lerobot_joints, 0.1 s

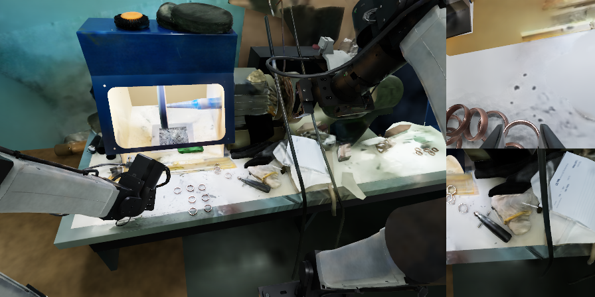R joints -12 77 99 -84 -7 -11, 277 -288 323, 48 2 -88, 1 -100 -1, 98. L joints -34 91 33 0 -32 -20, 314 149 32, 66 19 -72, 1 -97 -25, 22. Camera -84 -3 569, 72 -17 -68, -16 -98 8
{"right_j1.pos": -12.0, "right_j2.pos": 77.0, "right_j3.pos": 99.3, "right_j4.pos": -84.3, "right_j5.pos": -6.6, "right_j6.pos": -10.8, "right_grip.pos": 100, "left_j1.pos": -33.8, "left_j2.pos": 91.1, "left_j3.pos": 32.6, "left_j4.pos": -0.1, "left_j5.pos": -31.8, "left_j6.pos": -19.6, "left_grip.pos": 22}

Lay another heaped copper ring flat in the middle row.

{"right_j1.pos": -12.0, "right_j2.pos": 77.0, "right_j3.pos": 99.3, "right_j4.pos": -84.3, "right_j5.pos": -6.6, "right_j6.pos": -10.8, "right_grip.pos": 100, "left_j1.pos": -37.1, "left_j2.pos": 86.8, "left_j3.pos": 29.4, "left_j4.pos": 3.6, "left_j5.pos": -28.8, "left_j6.pos": -17.7, "left_grip.pos": 12}
